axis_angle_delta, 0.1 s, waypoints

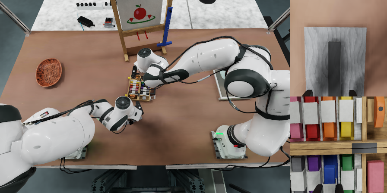R 387 20 52, -1 -1 -100, 99 -10 -1, 17. L 131 143 23, 1 3 -100, -93 -36 -2, 45. Camera -58 18 928, 36 1 -93, 0 -100 -1

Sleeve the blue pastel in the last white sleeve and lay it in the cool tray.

right position: 0.1 0.6 -1.2; rotation: 0.97 -0.21 0.09 0.5; gripper: 0.0
left position: 0.2 -1.5 -0.4; rotation: -0.87 0.32 -0.37 1.9; gripper: 4.4
